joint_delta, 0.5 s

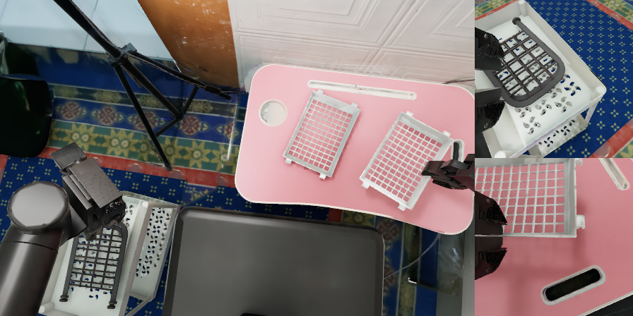R joints -5 -48 35 -69 -100 38 -18, 264 -352 76, 13 22 -97, -45 -85 -26, 2. L joints 28 20 9 -98 88 43 85, 63 407 132, -35 34 -87, 64 -59 -49, 21. Camera 129 35 867, 17 10 -98, 10 -99 -8

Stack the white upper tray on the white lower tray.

R567528454431424417401498 L500500500500500500500501
